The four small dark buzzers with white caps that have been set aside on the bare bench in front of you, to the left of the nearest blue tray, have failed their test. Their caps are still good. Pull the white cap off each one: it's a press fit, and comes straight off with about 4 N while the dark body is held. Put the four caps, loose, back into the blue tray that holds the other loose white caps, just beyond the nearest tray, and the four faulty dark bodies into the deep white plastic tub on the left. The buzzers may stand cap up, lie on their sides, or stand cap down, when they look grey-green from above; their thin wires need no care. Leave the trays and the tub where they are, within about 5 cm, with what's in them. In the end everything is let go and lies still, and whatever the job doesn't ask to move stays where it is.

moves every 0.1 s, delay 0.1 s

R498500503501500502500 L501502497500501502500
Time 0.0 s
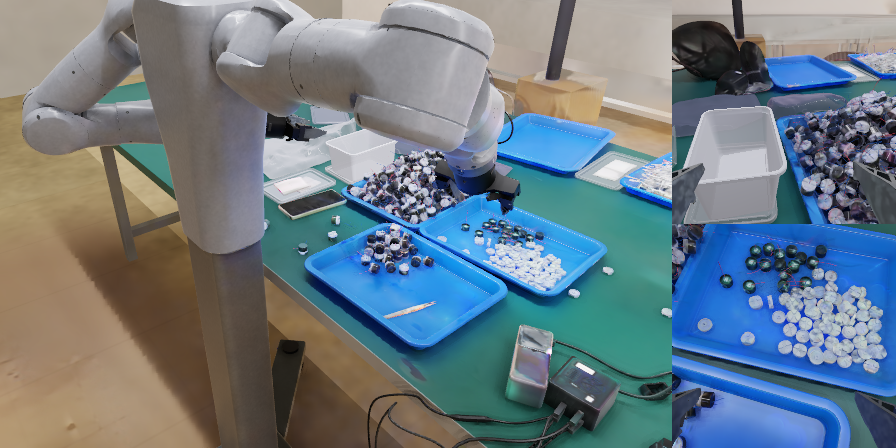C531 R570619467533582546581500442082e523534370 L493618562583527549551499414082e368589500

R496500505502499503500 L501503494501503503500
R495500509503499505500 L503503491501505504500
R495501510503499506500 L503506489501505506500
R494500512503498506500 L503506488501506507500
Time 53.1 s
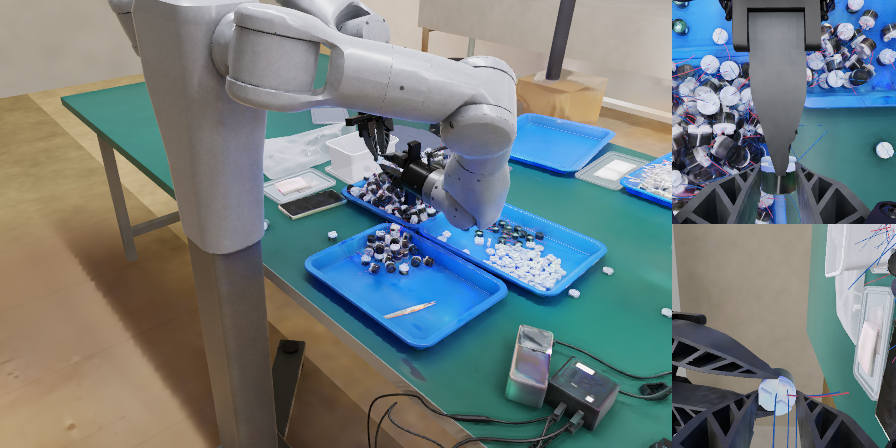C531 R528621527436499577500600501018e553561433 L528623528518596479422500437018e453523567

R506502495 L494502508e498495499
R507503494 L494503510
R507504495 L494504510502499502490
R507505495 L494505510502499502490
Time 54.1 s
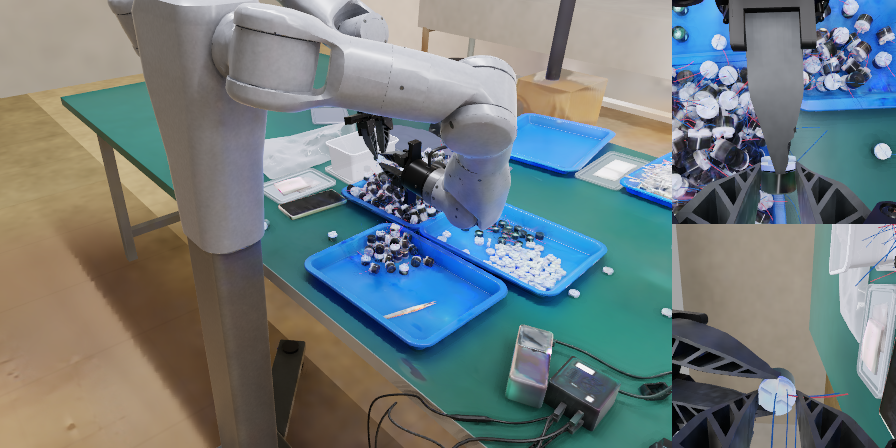C531 R528621527436499577500600502018e553561432 L528622528518596478421501438018e452522566

R507505496 L494505511502498503490
R507505496 L494506511503498502490
R505504496 L496504506
L499500498
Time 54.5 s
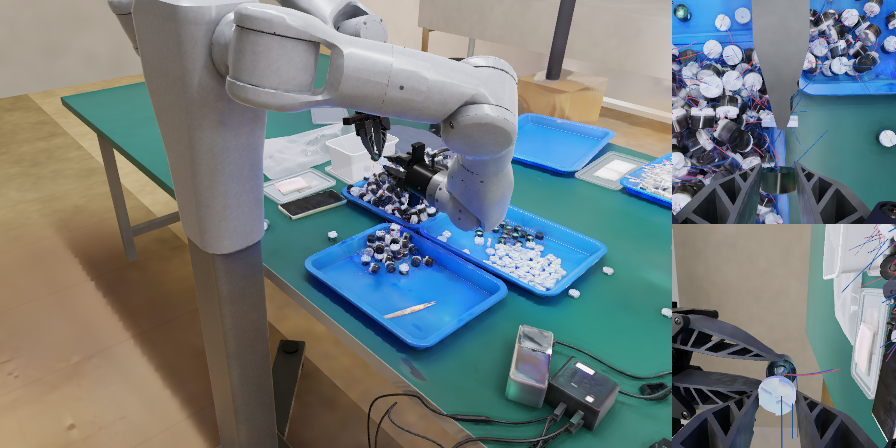C531 R530622525437500578501600500018e553560432 L526623531517597480423500436018e452522567

hold
hold
R503502497497498496490 L497500504
R507504494495496491490 L494500509500500501490
R513503496495496489490 L494501513
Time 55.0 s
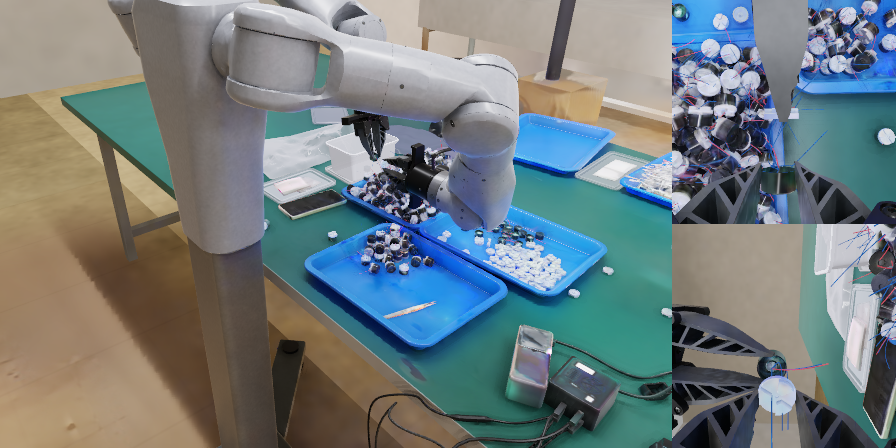C531 R531623524435505576505600497018e554559432 L525623532516597480423500437018e451522567

R513505498495496489490 L496501514501500501490
R512505499496496491490 L497501513
R511505500496496491490 L498502513502500500490
R511507500495496490490 L497502515
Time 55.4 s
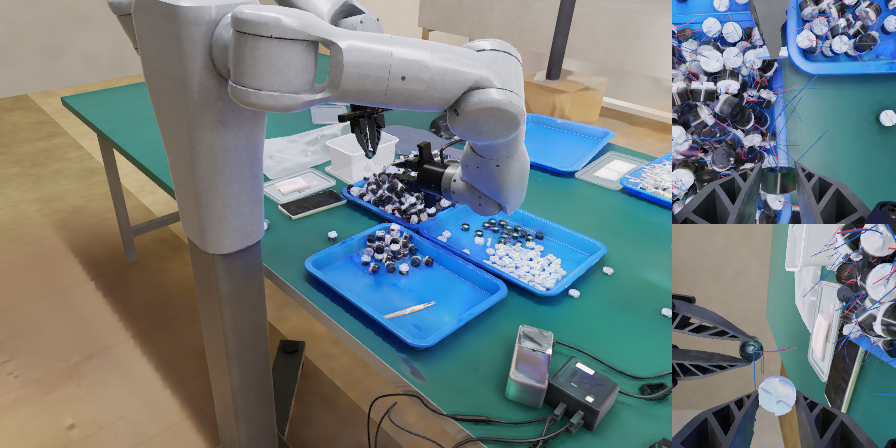C531 R535626523433520571519598490018e555555432 L523624537515597481422500437018e450521567

R510506500495496491490 L497502513501499501490
R510506500496496490490 L498502514
R511507500495495489490 L498502515501500501490
R511505501496496491490 L497502514
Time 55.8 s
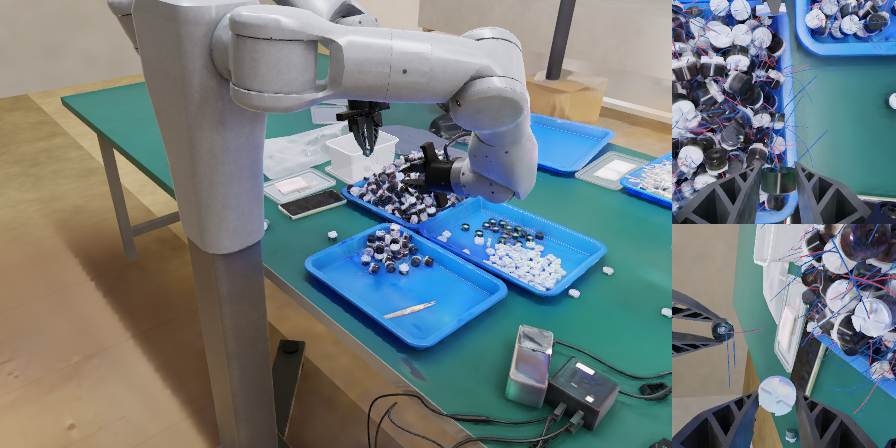C531 R540630521432537564535592484018e555551435 L522625542513598483422499437018e449521568

R511505501496496491490 L498502514502499500490
R511508499495495490490 L497502515
R510505501496496491490 L498502513501500501490
R510505501496496491490 L498502513
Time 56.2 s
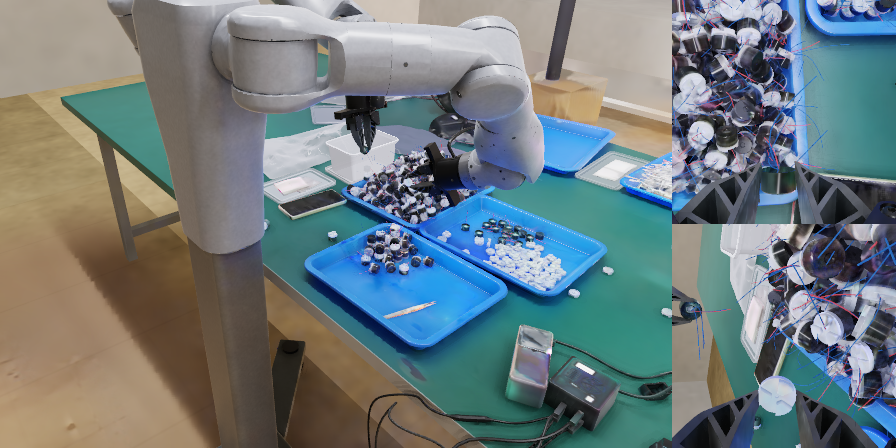C531 R544633521435549557548586480018e555548438 L520626548513598484423500437018e448521568

R511507500495495490490 L498502514501500501490e497504503
R510506501495496490490 L497502514
R510506501495496490490e500495505 L498503512501499501490
R510506499495495490490e499495506 L498503513
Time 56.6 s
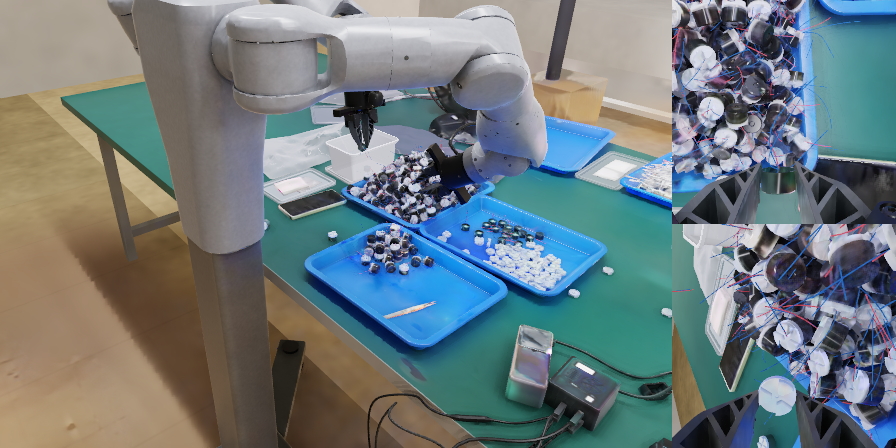C531 R549637519439563548561576477018e555545440 L520626553511598486423500437018e447522569

R509504502497496492490 L497503512
R510505501496496491490 L497503513501500501490
R511507500495496490490 L497504515
R510505501496496491490 L498503513501500501490
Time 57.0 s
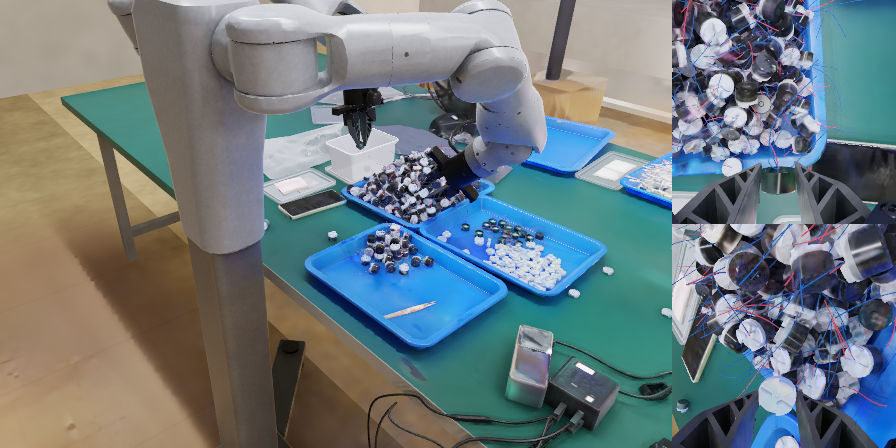C531 R553640519446573541571566476018e554544443 L519627558511599487422500437018e447522569

R509506500495495491490 L498504513
R511507499494495490490 L499504514502500501490
R510505501496496491490 L498504513
R510506501496496491490 L499503511
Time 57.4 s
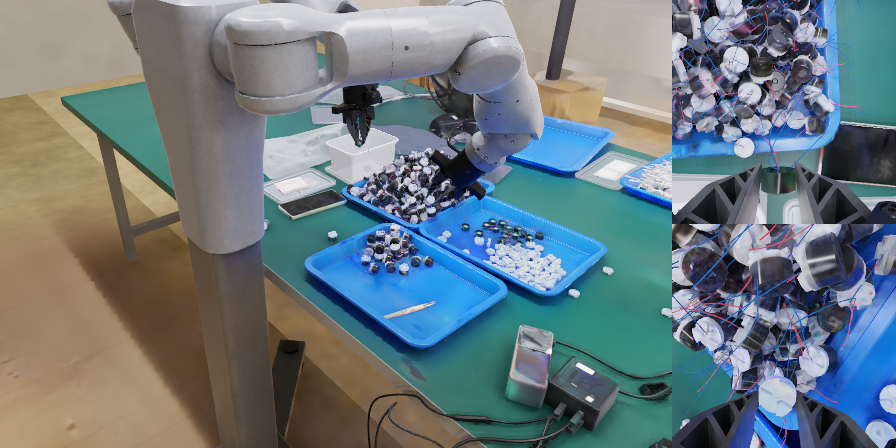C531 R558643518454583532580554476018e553542447 L518628563509599489423500437018e447523569

R511507500495495490490 L499504513501499501490
R509506501495495491490 L499504513
R509506501496496490490 L499504512
R511507500495495489490 L499504514501500501490
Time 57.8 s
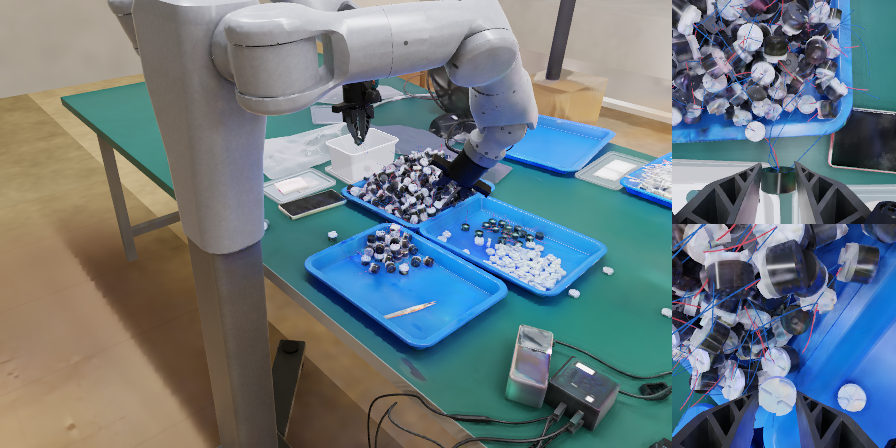C531 R563647517465591523589540477018e552540451 L518629568509599490423500436018e447523569

R508505500495495492490e495494514 L499504513
R509505501495496491490 L500504512501500501490
R512507500495495489490 L500505514501500502490
R507506501496495492490 L501504512
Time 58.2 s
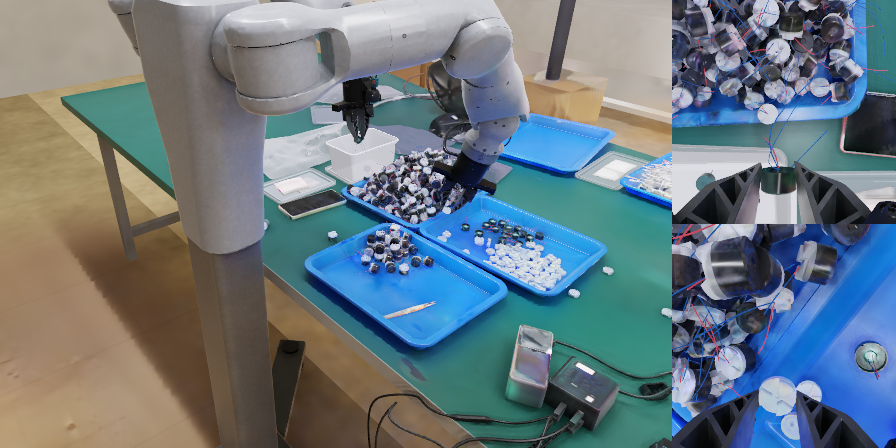C531 R567650516475596515594528480018e551539455 L518629573507599491423500436018e448524569

R506508500495495491490 L501504512501500501490e502508501
R508510500494495489490 L501504514e502509502
R504509500495495491490 L502504512501500500490
R501511501495495492490 L502504512
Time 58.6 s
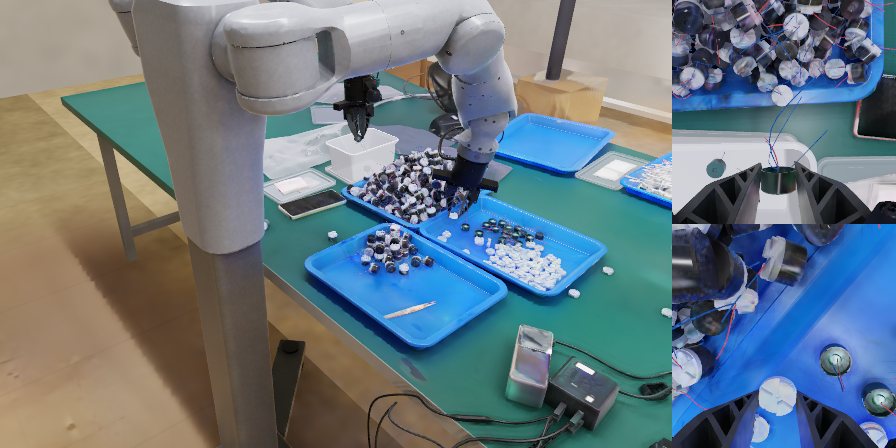C531 R571653516490599506598511485018e548539460 L519631579506600493423500436018e450527569

R500514500495495491490e491501518 L502505512501500501490
R499513501495496492490e491501517 L501505512
R498509501497497496490 L501504512501500501490
R498508502 L501504514501500502490
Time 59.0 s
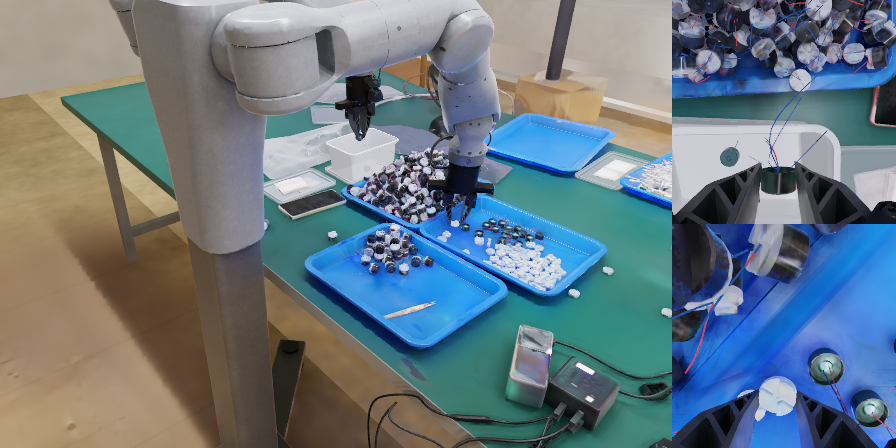C531 R572658515499600500599501489018e546540464 L519632583505600494423500436018e452529569

R499507501 L502504512
R499504502500500500514 L502505512502500501490
R499501502501500500512 L502505513
R499500502501500500509 L502504512
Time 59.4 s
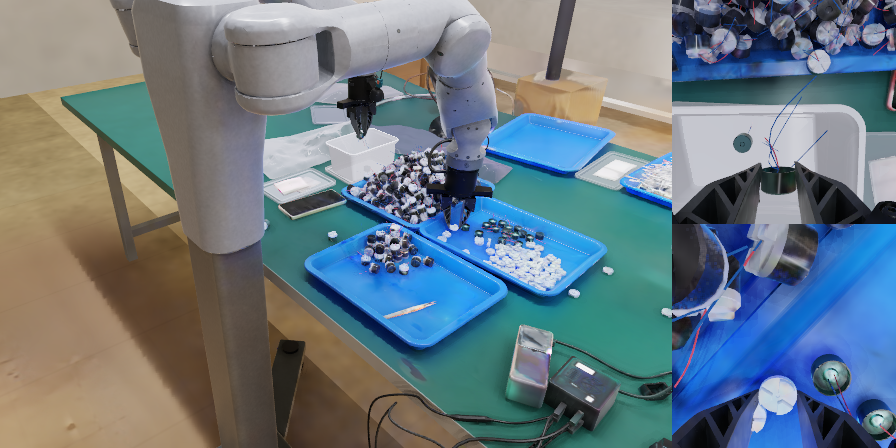C531 R572660516500600500599500490028e546541465 L520633589504600496423500436018e455531568

R498495501501500501500e498493503 L502504512501500501490
R499490502501500502500e498490502 L502505513
R500489502501500502500 L502505512501500501490
R497489503504502506500 L501506512502500502490
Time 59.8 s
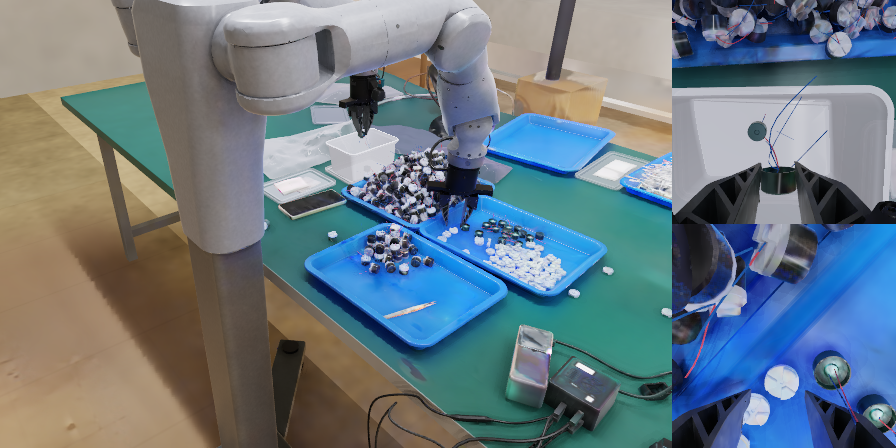C531 R571658516498600501599502489028e546539465 L521634594503600496423500436018e457534567

R494487502506504510500 L502507512
R496487503506505509500 L502506511
R494489504506505509500 L501509511501499501490
R490490505506505510500 L501511510502500501490
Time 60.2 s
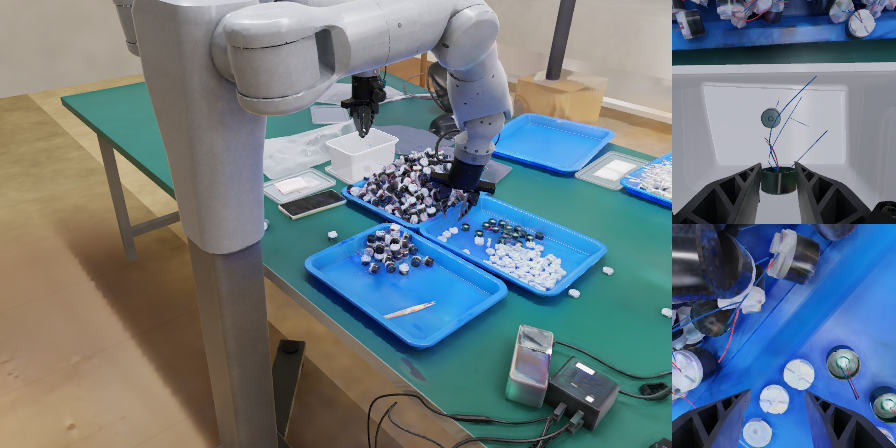C531 R568653516484598509597517484028e548538461 L522636599502600498423500436018e461539565

R492491504505504509500 L500511507
R491491505506504509500 L500513504
R489491505506504510500 L500515501500500501490
R489493503505504509500 L499515499
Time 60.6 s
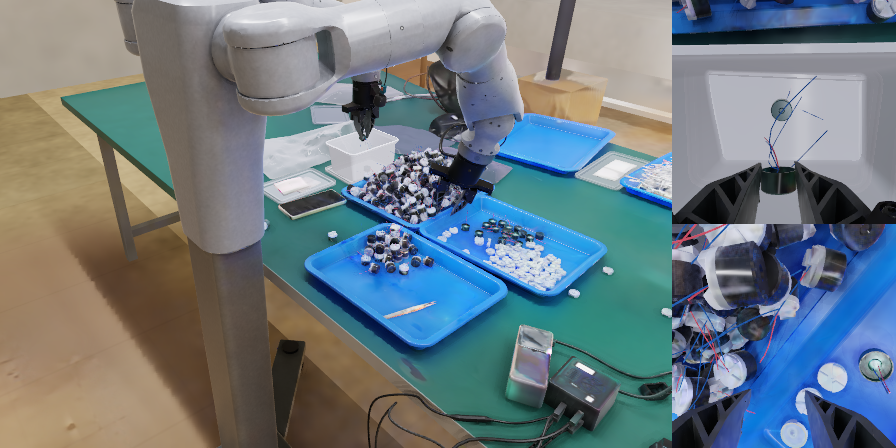C531 R564650518472594517593532480028e550538458 L523641601501600500423500436018e463543564

R490493504506504508510 L499514499
R488491504506504510510 L500515500
R489492503505504510505 L501514499
R490493504505504509500 L501515499
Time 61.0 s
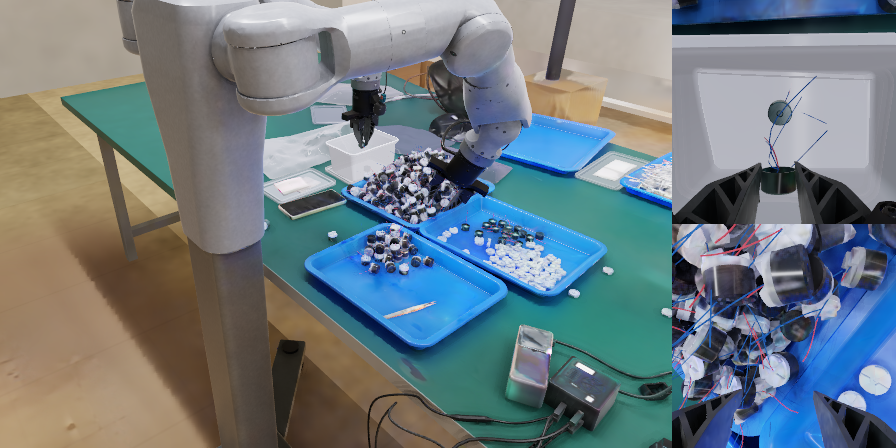C531 R560647519462589524588543478038e551539454 L522645601500600500423500436018e465547562

R489492504506505510500 L501515499
R490492504506504509500 L500514498
R489493503505504509500 L501514498
R487492504506505510500 L501515499
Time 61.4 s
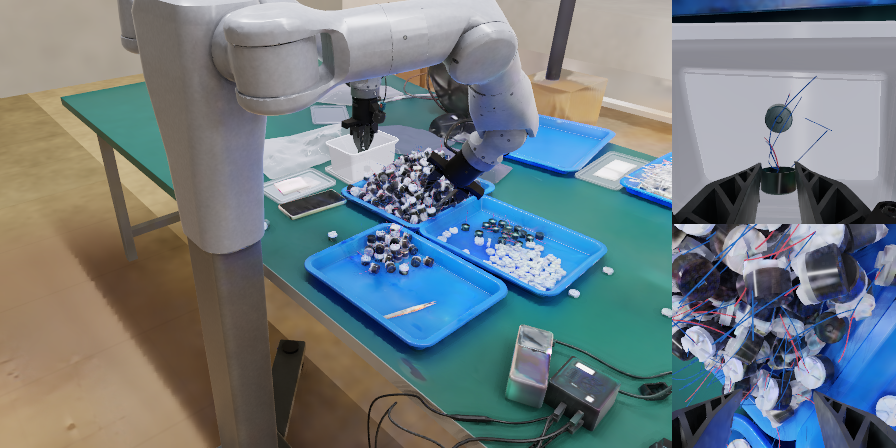C531 R555644520452581534579557476038e552541450 L522651602500600500423500436018e466553561

R488493503505504509500 L501515498
R489492503505504509500 L500513498
R488491505506504510500 L501512498
R489493503505504509500 L501511498
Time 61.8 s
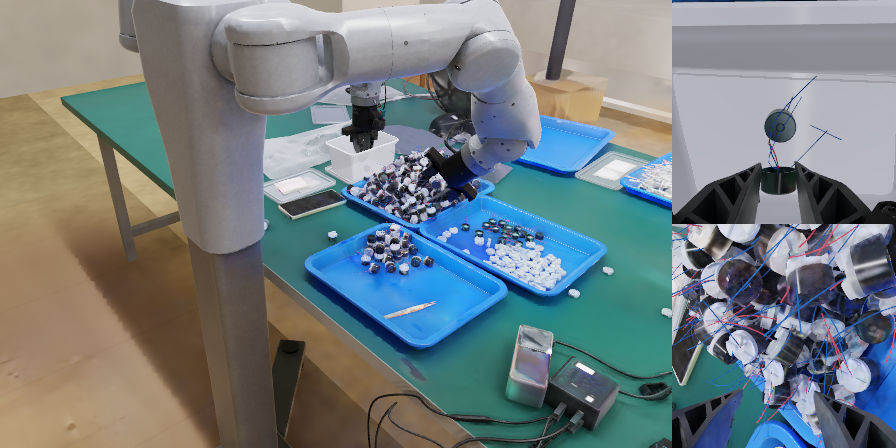C531 R551641521445572542570567476038e553542447 L522655602500600500423500436018e468557559

R489493503505504509500 L501507498500500500514
R487490504506504511500 L500503498500500500510
R489492503506504509500 L500501499500500500508
R489493503506504509500 L500495500
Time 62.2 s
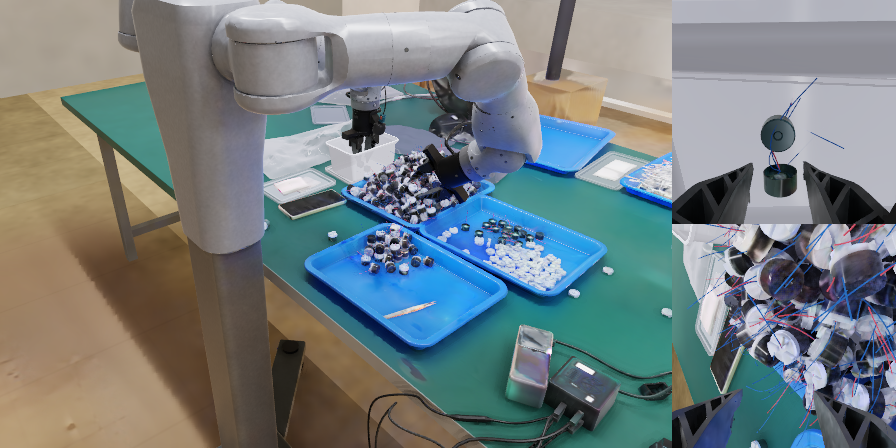C531 R547638522439561550559578478038e554545444 L522658601500600500423500436027e468560557

R488491503506504511500 L501490501
R489493503505504509500 L501490502
R490493503505504509500 L500489501500500500510
R488491503506504510500 L500487501500500500510
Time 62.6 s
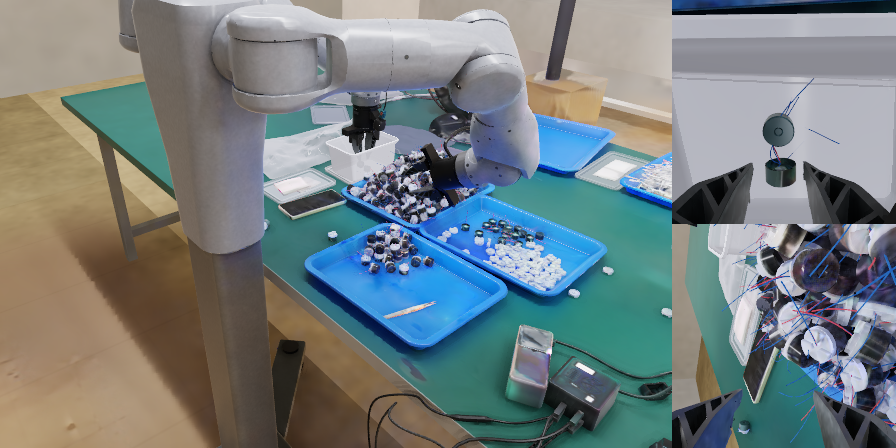C531 R542634524434547559545587481038e554548441 L522654601500600499423499436032e467556559

R490492503505504509500 L501486502501500500506
R489492503505504509500 L500487501e492488508
R488490504506504510500 L500486500e491489509
R489492502505504509500 L502487498
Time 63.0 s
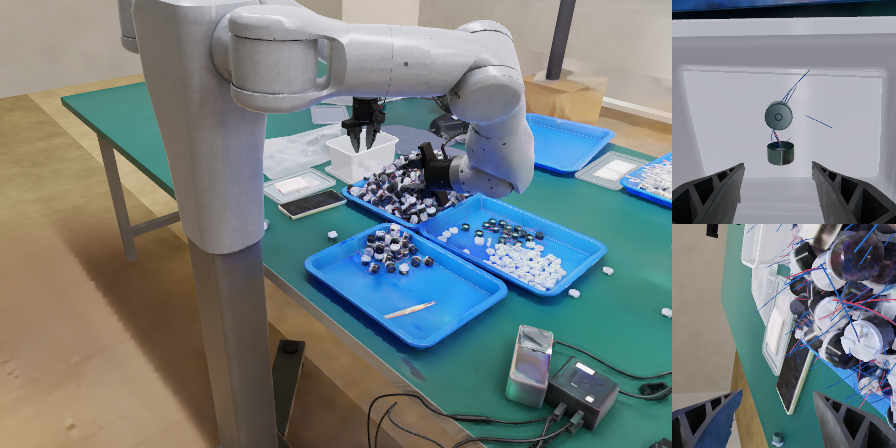C531 R538631525432533565532594486038e554551439 L522649601499600500423499436037e465551562

R490492502505504509500 L502486499
R489489503506504510500 L501486500
R490491503505504509500 L501486500
R490491503505504509500e499512491 L500487500
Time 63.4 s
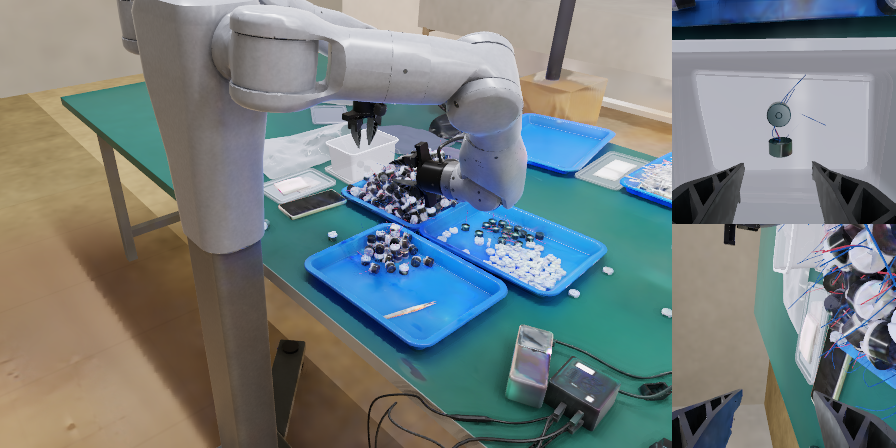C531 R534628526433520571519598490038e554555437 L522643601499600500423500436037e463547563

R490489503506504510500e498513491 L500486500
R491490502505504510500 L500487501
R494494501503503506500 L500491501
R496496501503501503500 L500494501
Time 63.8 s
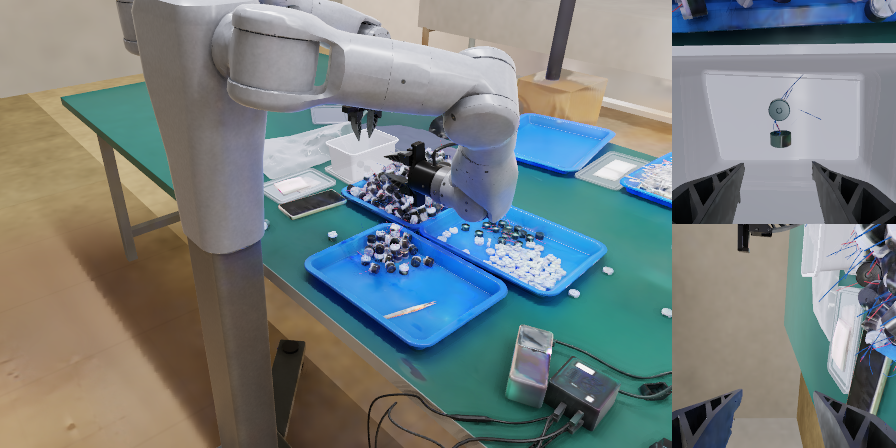C531 R531625527435508575507600495038e554558434 L522639601500600500423500436037e462543564

R498496501502501503500 L500496500
R498497501 L500496500
R497496502502501502500 L500496500
R498496502502501502500 L500496501
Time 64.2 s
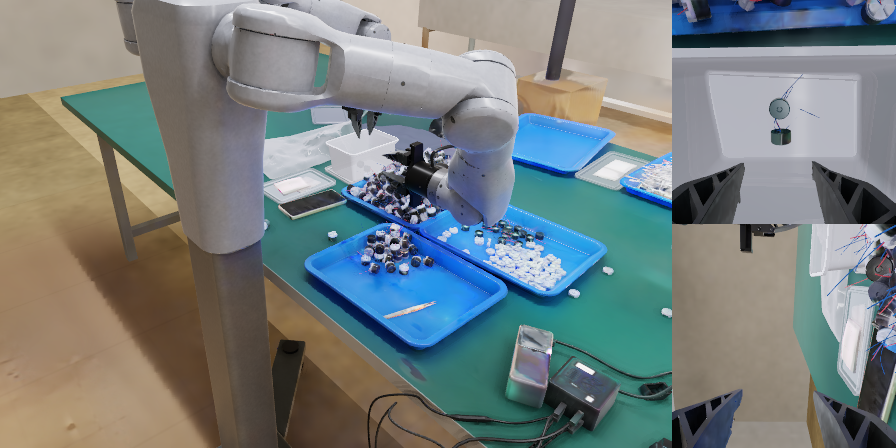C531 R530624527435505576505600497038e554559434 L522637601500600500423500436037e462542565

R498497501502501503500 L500496501
R498496501502501503500 L499496500
R498497502 L499496500
R498496502502501502500 L500496501
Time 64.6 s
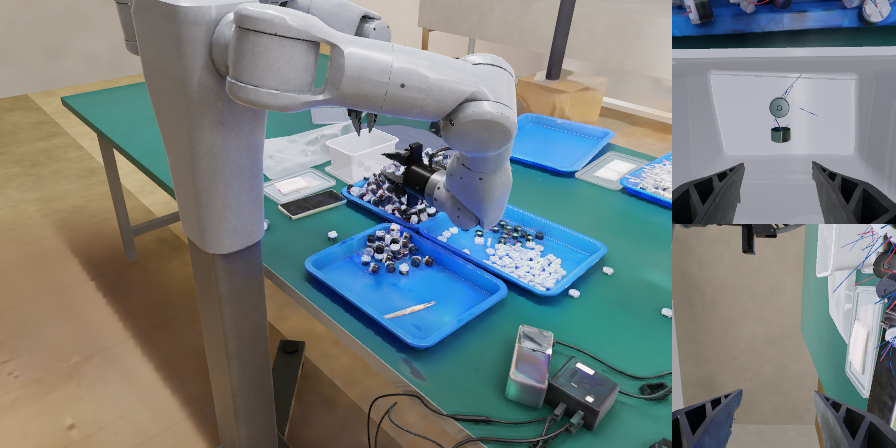C531 R529623527436502577501600499038e553560434 L522636601500600500423500436037e462541565

R498496502 L500497501
R499498501
R500498501
R500498501
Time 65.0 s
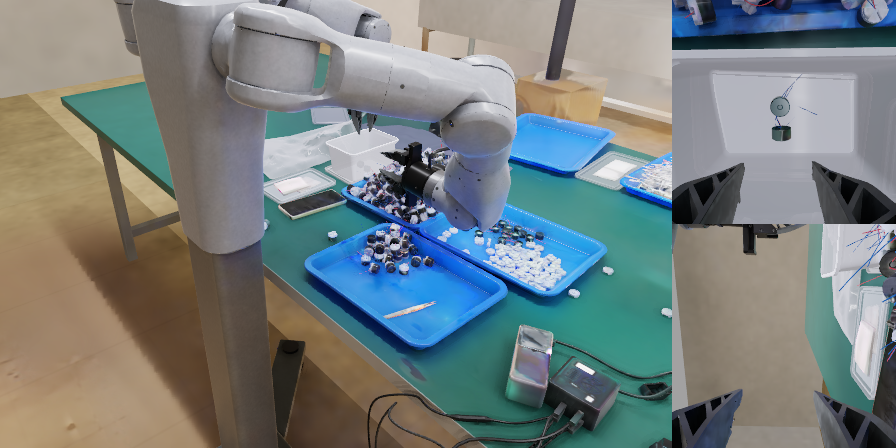C531 R529622527437500577500600500038e553561434 L522635601500600500423500436037e461540565

R500498501
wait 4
L496495495499501500500
L493490490499502499500
L487491482499508499500
L481495475497513500500
L479499471496513500500
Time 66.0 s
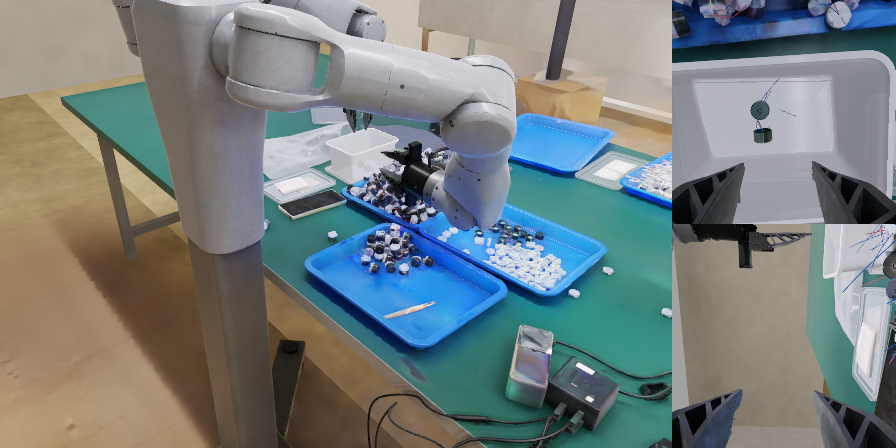C531 R529622527437500577500600500038e553561434 L517632594499600497417498445037e454534568

L479499472497512499500
L479500470497513499500
L479501470497513500500
L479502470497512500500e477497507
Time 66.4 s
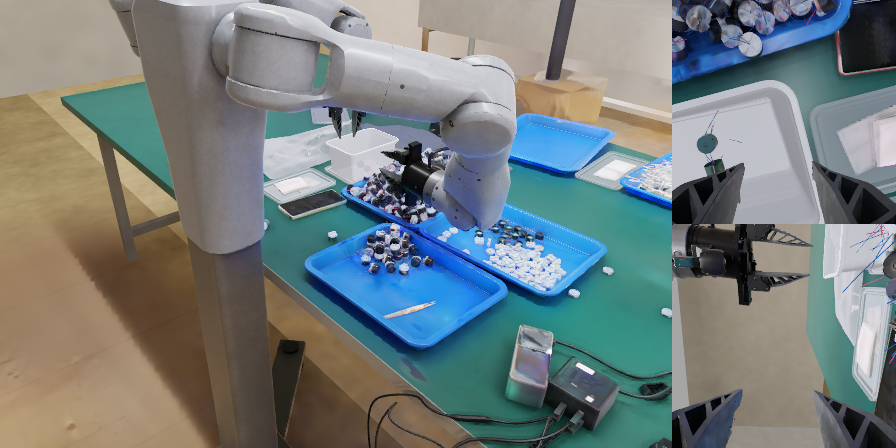C531 R529622527437500577500600500038e553561434 L509632584499600494409497459037e445529571

L479503471497512499500e477500507
L480504469496512499500
L480504470496513500500
L479506471497513500500
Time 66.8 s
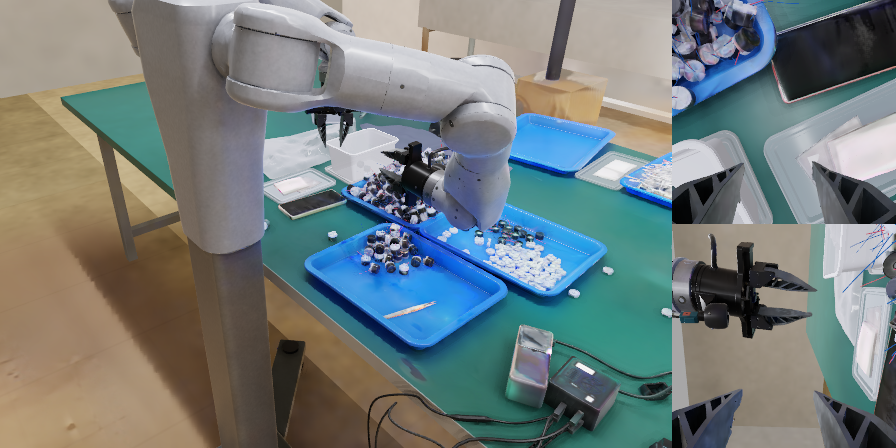C531 R529622527437500577500600500038e553561434 L499634570498599490402496479037e437527573

L479507472497512499500
L479507470496512500500
L479507471497512500500
L479507471497512500500e486507503
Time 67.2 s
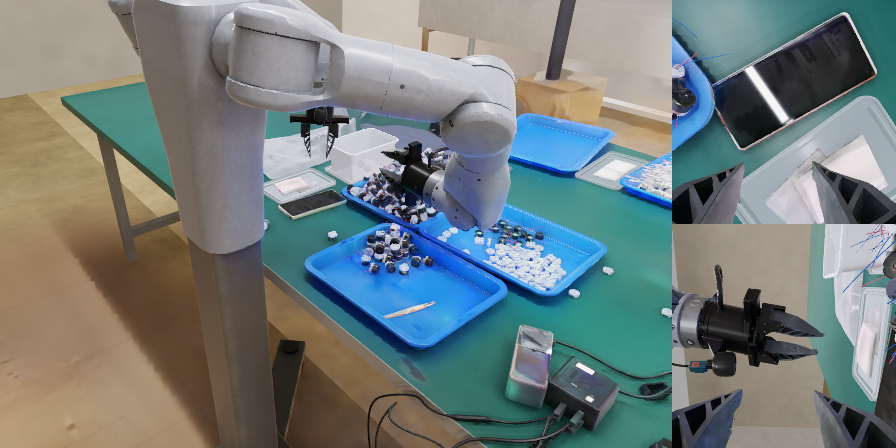C531 R529622527437500577500600500038e553561434 L491637559496599487400496496037e432527574

L479507470496512500500e486509503
L479508469496512500500
L479508469496513500500
L478508469496513500500
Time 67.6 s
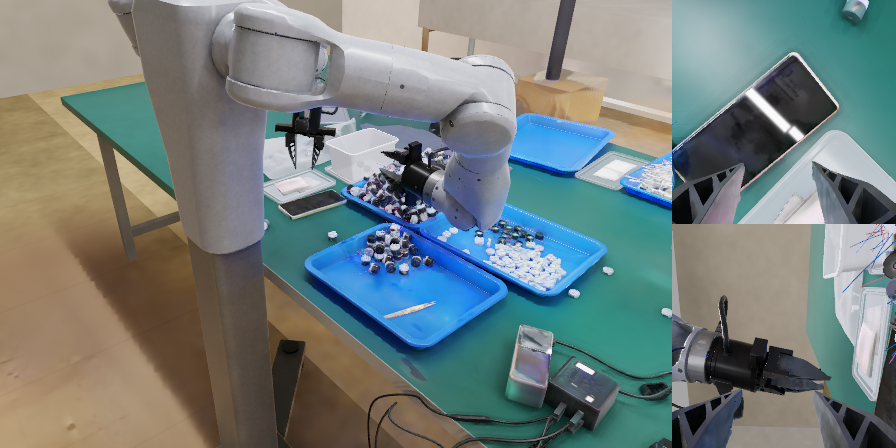C531 R529622527437500577500600500038e553561434 L484639549494599484401496512037e428529575

L478508470497512500500
L477509470497512500500
L477509470496512500500
L477508469496512501500e497511502
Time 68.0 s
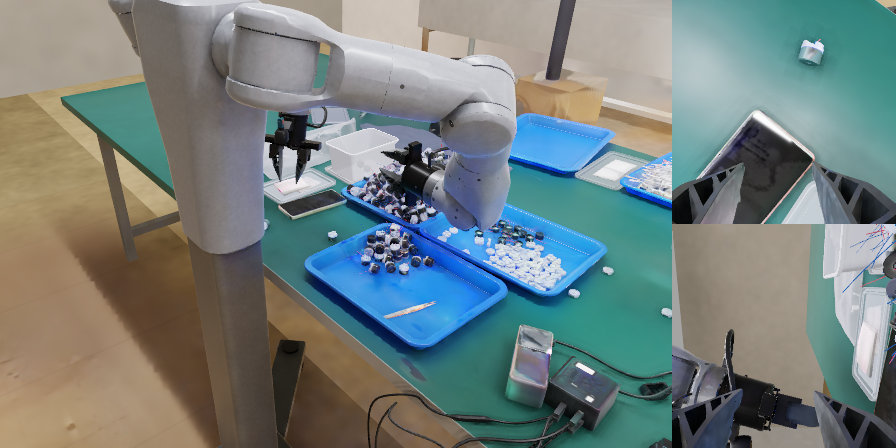C531 R529622527437500577500600500038e553561434 L474643536491598482405498532037e427530575

L479507471497512501500e499511502
L487505480497507500500
L490506484497506500500
L489508485498507500500
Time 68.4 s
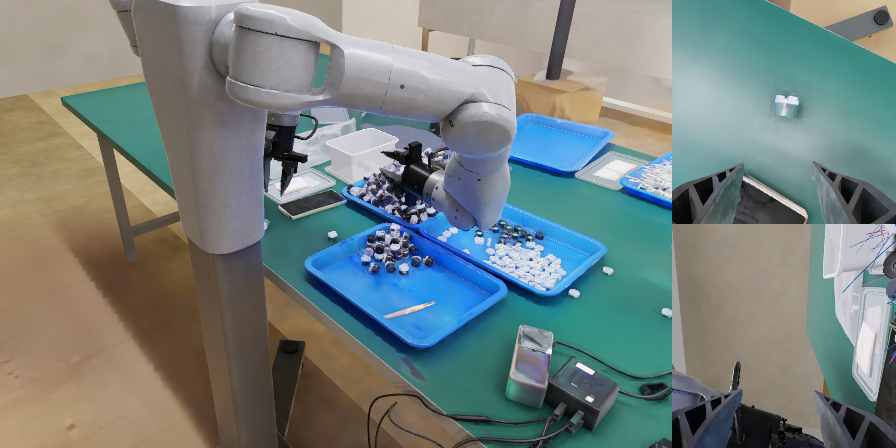C531 R529622527437500577500600500038e553561434 L468645529489597480410499543037e427533576

L488507485498507501500
L491506488498506501500
L494504491498504500500
L496505494499503500500
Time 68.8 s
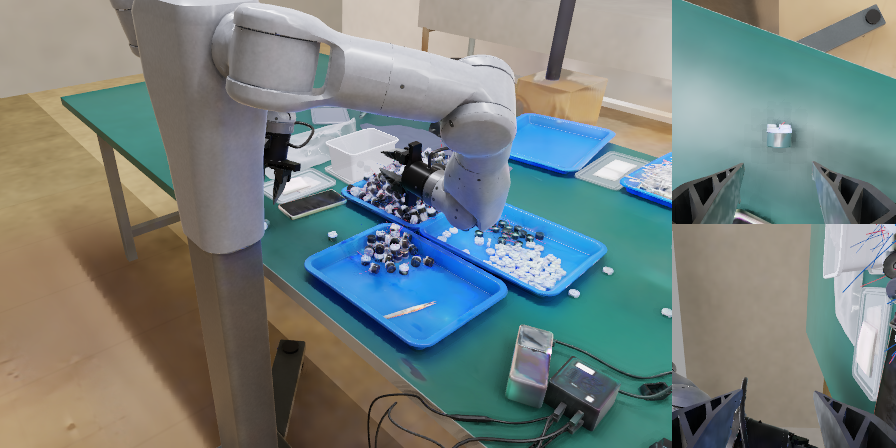C531 R529622527437500577500600500038e553561434 L465648524487597479414499551037e429535576

L498507496
L498508497499502501500
L498508499499503500500
L499508498499503500500
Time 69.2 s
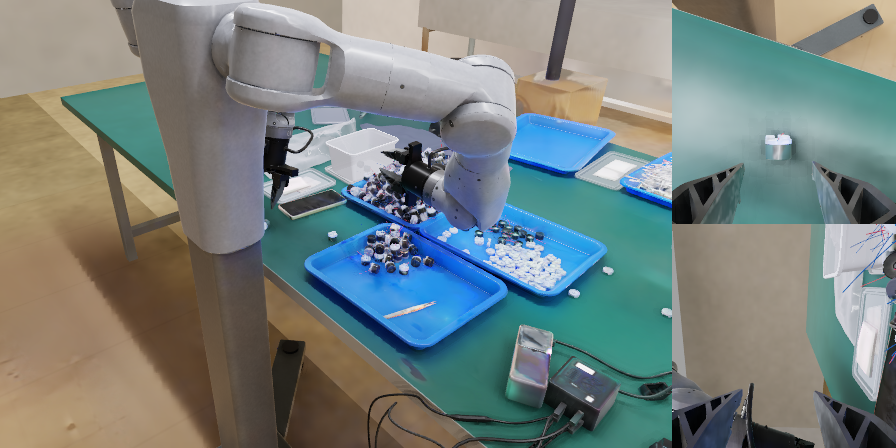C531 R529622527437500577500600500038e553561434 L464650523486597479416500554037e430536576

L498507498
L499504499
L499502499
hold
